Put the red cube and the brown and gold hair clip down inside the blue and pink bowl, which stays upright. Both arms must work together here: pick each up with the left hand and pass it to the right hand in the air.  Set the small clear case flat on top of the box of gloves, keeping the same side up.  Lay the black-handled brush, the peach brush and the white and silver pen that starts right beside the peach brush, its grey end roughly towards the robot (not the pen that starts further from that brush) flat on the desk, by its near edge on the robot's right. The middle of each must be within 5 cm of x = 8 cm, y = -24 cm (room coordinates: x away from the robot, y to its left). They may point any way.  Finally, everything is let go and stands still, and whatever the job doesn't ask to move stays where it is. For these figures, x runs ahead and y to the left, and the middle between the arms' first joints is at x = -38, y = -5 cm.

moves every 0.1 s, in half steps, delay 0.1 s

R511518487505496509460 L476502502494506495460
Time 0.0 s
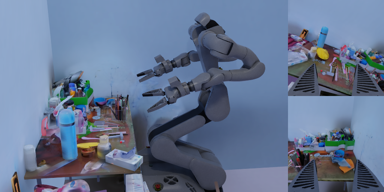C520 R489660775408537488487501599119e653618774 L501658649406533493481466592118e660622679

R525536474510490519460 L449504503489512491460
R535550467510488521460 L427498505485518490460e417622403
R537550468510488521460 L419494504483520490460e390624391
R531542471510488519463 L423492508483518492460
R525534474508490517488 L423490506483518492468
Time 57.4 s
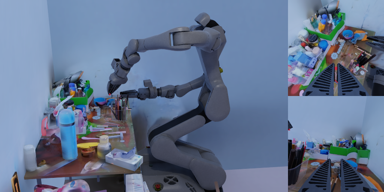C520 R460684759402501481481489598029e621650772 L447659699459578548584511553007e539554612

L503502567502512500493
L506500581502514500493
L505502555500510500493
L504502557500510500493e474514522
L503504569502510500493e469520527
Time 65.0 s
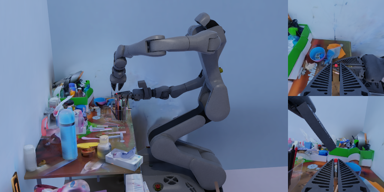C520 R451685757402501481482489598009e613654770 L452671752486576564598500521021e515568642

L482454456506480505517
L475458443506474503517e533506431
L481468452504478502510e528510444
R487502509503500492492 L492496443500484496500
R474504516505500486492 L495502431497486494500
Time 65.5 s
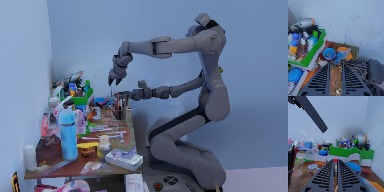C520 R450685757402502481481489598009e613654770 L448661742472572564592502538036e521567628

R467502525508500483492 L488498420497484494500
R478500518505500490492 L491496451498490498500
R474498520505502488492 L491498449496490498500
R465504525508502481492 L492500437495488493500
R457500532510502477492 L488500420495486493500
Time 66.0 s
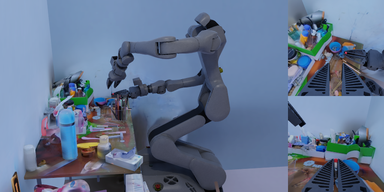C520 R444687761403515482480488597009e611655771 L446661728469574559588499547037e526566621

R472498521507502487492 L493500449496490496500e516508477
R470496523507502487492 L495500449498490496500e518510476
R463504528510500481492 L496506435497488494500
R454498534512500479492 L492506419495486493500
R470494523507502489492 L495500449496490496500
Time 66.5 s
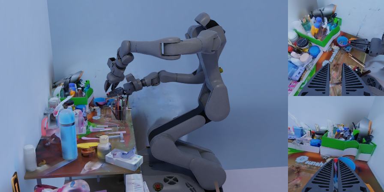C520 R435688766407533484478485596009e601658773 L444661713466577554583497556037e531565616

R470494523507502489492 L493500449496490496500
R463504528510502481492 L492500435497488494500
R453498531510502479492 L490500421497484494500
R468492519507502489492 L495500449496490496500e516508485
R472502515505502490492 L493500447496490496500e513508487
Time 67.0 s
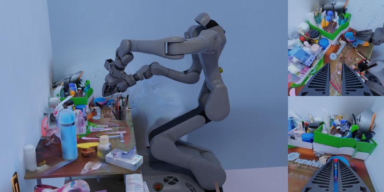C520 R427689771413547488477482596009e585661776 L442661699465580548577496564037e535564612

R475522514504502484492 L495506433497488494500
R468524517506502482492 L492504419495484493500
R477510512505502490492 L493500449496490496500
R481514510503502492492 L495500449496490496500
R485528509501502490492 L494502435497488494500
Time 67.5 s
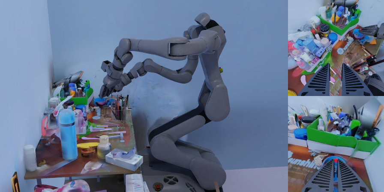C520 R421693773418557490476482595009e573661777 L440661685464583543571495570037e538564609

R483534508499502488492 L492502421497484494500
R487520505501502494492 L495500449496490496500
R490518501501502494492 L495510451495488493500
R490524501499502494492 L494520439493484491500e496508502
R487528505499502492492 L493524427491482491500e496510502
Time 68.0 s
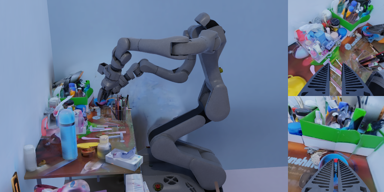C520 R418700774422562491476483596009e566660777 L438662671463586536562494578037e539564608

R492516503501502494514 L500542438489482487500
R496504502500502498508 L501554448489480487500
R500500500500500500506 L500556460489482487500
L505564468487482487500
L506570479487482487500
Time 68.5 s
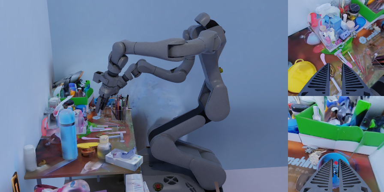C520 R417703774424565492477484596016e563659776 L436673657467592522548497588037e534567612

L508576483487484487500
R508490503500500502500e511502493 L507578487485484486500
R514478501500498504500e521504494 L509578491485484484500e452518558
R516470500499498506500 L509578493487484485500e451520566
R510482501 L496538498493492493500
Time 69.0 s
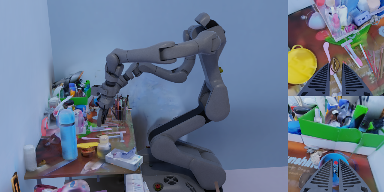C520 R419700774423563491476484596016e565660776 L438692652476597506533503594037e524572622

R516474504501500506500 L496528502494494495500
R520460504501500508500 L500534496494492495500
R522458504501500508500 L506538499493492493500
R518472506 L504528498494494495500
R514480505500500504500 L504514502
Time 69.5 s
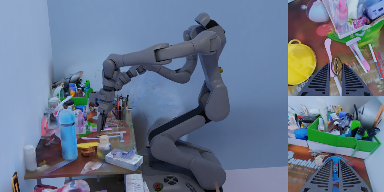C520 R422691773419558490476483595016e571661776 L437700651480598499527507596037e518576631

R508480505 L504504500e495490512
R506480505500500504500 Le495484510
R506484505 L492490503
R506488505 L493492505
R504488504502500502500 L500498504
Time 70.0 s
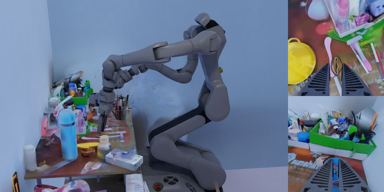C520 R424687773418556489476482595016e573661777 L437701651481598498526508596037e517575634

R504490504
R504490504
R504488504500500502500e507500489
R504494502e507500487 Le497488510
Le497488510
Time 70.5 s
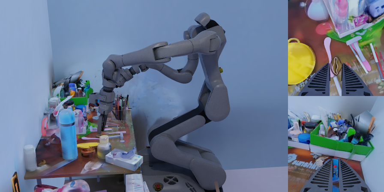C520 R425684773417555489475482595016e574661776 L438702651481598498526507596037e517575634

R500498504 L489492505
R500498504
R500498504 L502504496
L502502496
hold
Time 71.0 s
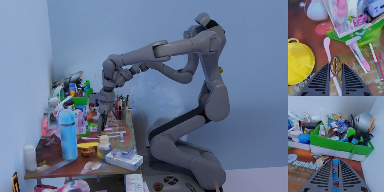C520 R425684773417555489476482595016e574661775 L438701651481598498527507596037e517573634

hold
hold
hold
hold
L500510500
L500520500
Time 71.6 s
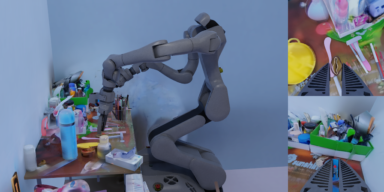C520 R425684773417555489476482595016e574661775 L438701651481598498526507596037e517573635

L500528496500498500500
L500530496
L500524496
L502518496
L500512496
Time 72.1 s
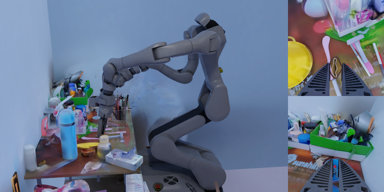C520 R425684773417555489476482595016e574661775 L437707651481598498525507596037e516576636

L500510496
L500506496
L500504496
L500504496500500500484
L500504496500498500484
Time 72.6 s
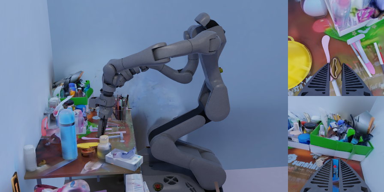C520 R425684773417555489476482595016e574661775 L437708651481598499526507596033e516577636

L500502496498498500492
L502502496
hold
hold
L502500502502500498506
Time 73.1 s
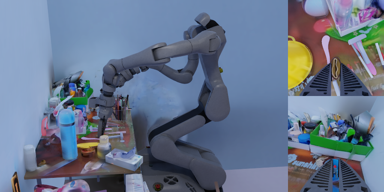C520 R425684773417555489476482595016e574661775 L437708651480598497525508597025e516577636

L502500502
L504488500
L504474500
L500446502
L496426502
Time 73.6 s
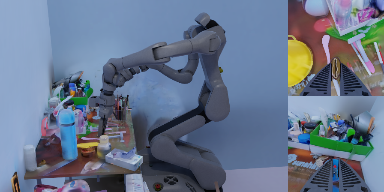C520 R425684773417555489476482595016e574661775 L438705651481598498525507597025e516576635

L494448499
L494478499
L498494502
L498494502
L498494502
L498496502
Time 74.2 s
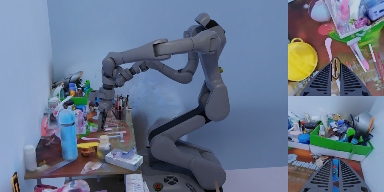C520 R425684773417555489476482595016e574661775 L438698650481598498525507597025e517571634

L498496502
hold
hold
hold
hold
R523498492501498514526 L505476513502498504500
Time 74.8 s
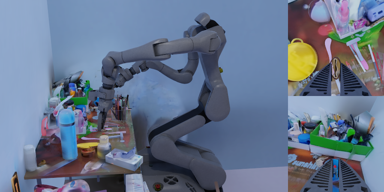C520 R425684773417555489476482595016e576661775 L438697651481598498525506597025e518571633

R546496482503496526526 L510454525503496508500
R560508478501494526515 L507438529505494511500
R559512476500494522500 L507434529507494511500
R554510481502494522500 L507430531507494511500
R538512486501496512500 L504454519505496507500
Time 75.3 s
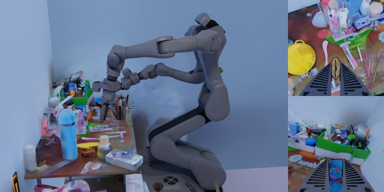C520 R434681769408536487477474594041e598659773 L440685658475597501521504598025e523566625

R537512488501496512500 L504456522505496507500
R540502486500496520500 L509448533505492509500
R550508483500496522500 L508438541507492511500
R537510490501498514500 L503458526505494507500
R535510487501496514500 L507466535508494505500
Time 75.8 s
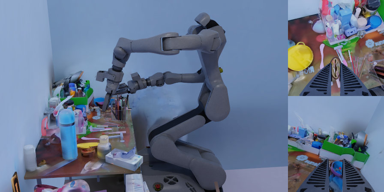C520 R444681766404521484478469592041e612655774 L443673665469595504517501599025e529560619

R540504482500494520500 L511464551510492505500
R548506479500494522500 L512458561511492507500e512468499
R534506483501496514500 L506472539508494505500e508464505
R528506485501496512500 L502474544508494505500
R530502485501496514500 L504476563510492503500
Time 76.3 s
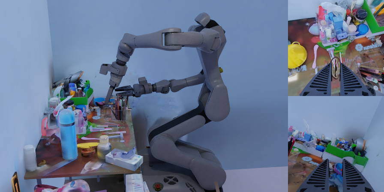C520 R452681763402506481480465591041e617653776 L445665676465593509512495599025e531555619

R534504483502496516500 L511480573512492503500
R523504488501498510500 L507486549508494503500
R511504493 L505494551506494501500e491474525
R503502494 L502496564508492501500e484472537
R500502496 L494484578510494505500
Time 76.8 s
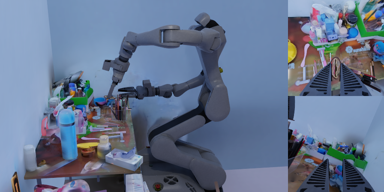C520 R457681761402497479481462591041e618652777 L447662690463592514506487599025e530553622

R500502496 L499492552506496503500
L499500552506494501500
L496504564508492501500e480492538
L496506576510494501500e476494544
L495502550506496501500
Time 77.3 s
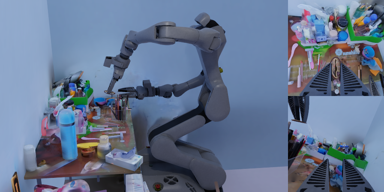C520 R458681761402497479481463591041e618652777 L445660706460590518501480598025e525550629

L495502550506496501500
L494502564506494501500
L494504576508492501500
L497506550506494501500
L499510548506494501500
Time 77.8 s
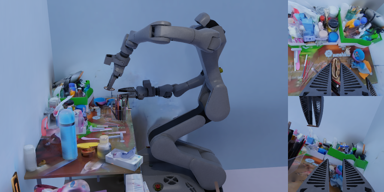C520 R458681760402497479481463591041e618652777 L443660721458588522498475597025e521551638

L496510562508494499500
L496512576508494499500
L499512550506494499500
L503522549506494497500
L500532556508492497500
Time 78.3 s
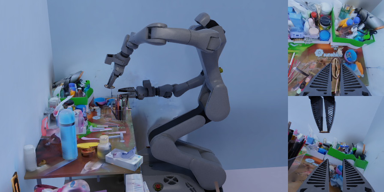C520 R458681760402497479481463591041e618652777 L442661735456586525494469595025e517555646

L503540569509492495500
L505530547506494497500e484540524
L508536539507496495500e486546517
L509548531507494493500
L509548531505494492500
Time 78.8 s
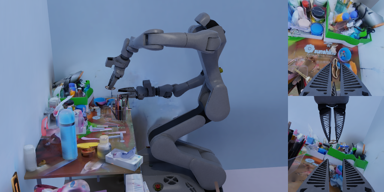C520 R458681760402497479481463591041e618652777 L443669747458586529488463592025e513563653

L505536529505496494500
L506530523504496496500
L506526517504496496500e495534506
L505522513502496496500e496532502
L506524505
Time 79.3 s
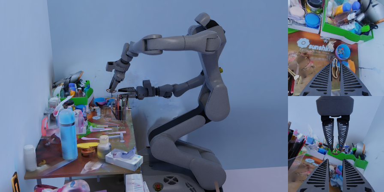C520 R458681760402497479481463591041e618652777 L443675753459586531484460590025e511570657

L506520505500498496500
L504514504
L503514506
L505514507502500496500
L506514505
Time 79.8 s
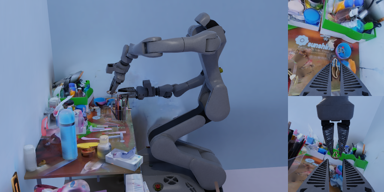C520 R458681760402497479481463591041e618652777 L444679755460587531483460590025e511573659

L506512503
L504508502
L504506500
L504504500
L504504500
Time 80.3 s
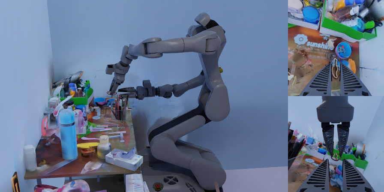C520 R458681760402497479481463591041e618652777 L444680755461587531482460590025e511574659

L504504498e501510494
L504504498e501510494
L500504496
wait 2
R488502499
R476504498
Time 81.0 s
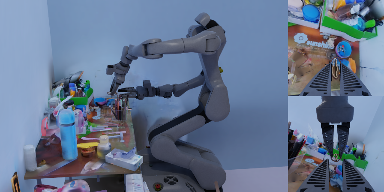C520 R457682760402497479481463591041e618653777 L444680755462587531482460590025e511575659

R480500498
R482500496
R482502494
R480500494
R484500494
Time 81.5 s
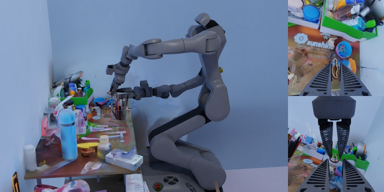C520 R452682760402497479482462591041e614654777 L444680755462587531482460590025e511575658

R490500495
R492500495
R490500495
R490500495
R492500497
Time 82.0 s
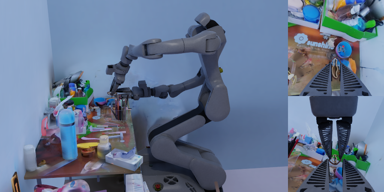C520 R450682760402497479482462591041e612655777 L444680755462587531482460590025e511575658

R494502497
R496502498
R498500496
hold
R498500498500498500481
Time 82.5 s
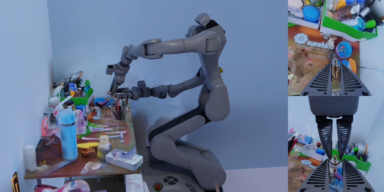C520 R449682759402497479482462591041e611656777 L444680755462587531482460590025e511575658

R498498498500498500481
R500498500500500500492
R500498500500500500494
R500498500500500500494
R500498500500500500494
R500500500500500502504
hold
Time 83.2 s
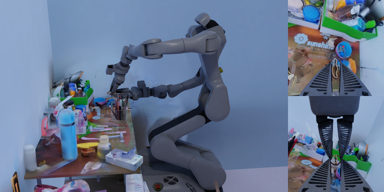C520 R448682759402498478481462591029e610656777 L444680755462587531482460590025e511575658

hold
hold
hold
L500500502502498500515
L500500502502498500515
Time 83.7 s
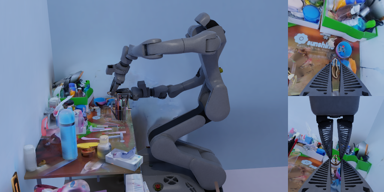C520 R448682759402497478481462591029e610656777 L444680755462587531482460590027e511575658

L500500500500500500511
hold
hold
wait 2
L511476491
L522450482
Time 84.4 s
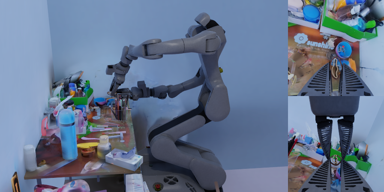C520 R448682759402497479481462591029e610656777 L445680755462587531482460590039e511575657

L505434470505500507500
L485434464509500511500
L476438461509500513500
L471452451505500513475
L468464439503500510475
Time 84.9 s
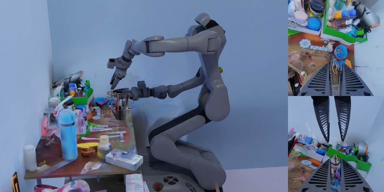C520 R448682759402497479481462591029e610656777 L445666748457583536486454588032e514569645

L470472435501502508488
R491500507499502490500 L477488427498504504500
R482500516498504480500 L483498424492504501500
R480502524498506476500 L484500422490502499500
R478506524498506476500 L484498422490502499500
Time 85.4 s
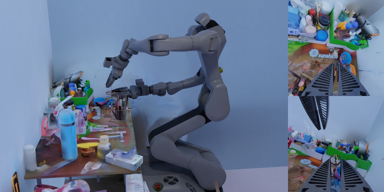C520 R446682760402505480480464591029e611656776 L439661733454581536491456589012e519565634

R476506524496506476500 L484500420490502499500
R476502524496506476500 L484502420490502501500
R474498524496506476500 L484502420490502501500
R472498523497506474500 L486502422492502499500
R472496523496506476500 L483502424492502499500
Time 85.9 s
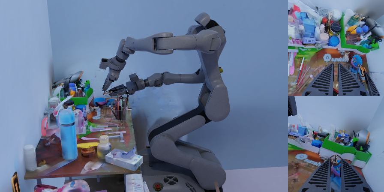C520 R440684766405526484477470593029e607657774 L436661714456584530493463593012e523562627

R472496523498506476500 L485512424488502499500
R472498523498506476500 L487522424486504497500
R470498519498506478500 L489526429486504497500
R470506517498506478500 L490540439486504497500
R471514511496504478500 L493554449486504495500
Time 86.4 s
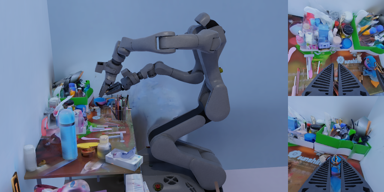C520 R433685772412546489476477594029e592660773 L433666697458588523495473596012e524561625

R471516511498504478500 L498562458485504492500
R473524507498504482500 L501568470485504492500
R476530502497504486500 L502574480485504492500
R482536498499502488500 L506578484485504492500
R486534495499502488500 L505578488487504493500
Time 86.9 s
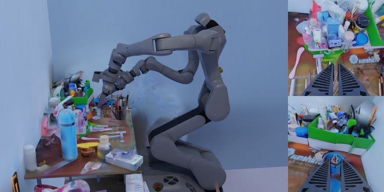C520 R427692775420559492477482596029e575661774 L431681688463592512497486599012e520565631

R488532497499502490500 L507580489487504493500
R488530497499500492500 L507578489487504493500e474526556
R494518495499500494514 L507572493487504493500e476526556
R499506494498500498507e493498487 L502560496489504493500
R503502492e499498488 L504540498492502495500
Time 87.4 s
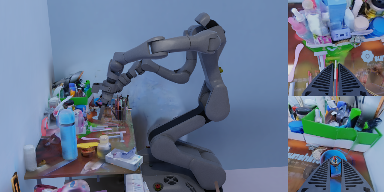C520 R424698776424564493477483596035e569660773 L432698685469595502499497600012e514571642

R503504492 L506520499
R519478496500498504500 L502506498
R533450495499496510500 L500504496
R528462499499496508500 L502504496
R540474498499498508500 L502504496
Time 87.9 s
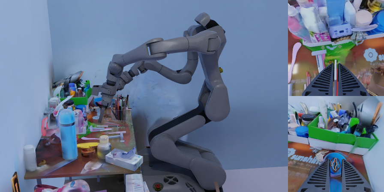C520 R427692774421561491476483596036e574661773 L432701686470595501500499600012e513573646

R555468493499496512500 L502502498
R567466493497496514500 L500502498
R549482495497498508500e568496483 Le499488508
R553494491497498508500e577490477 Le499486510
R565492488495498512500 L493490507
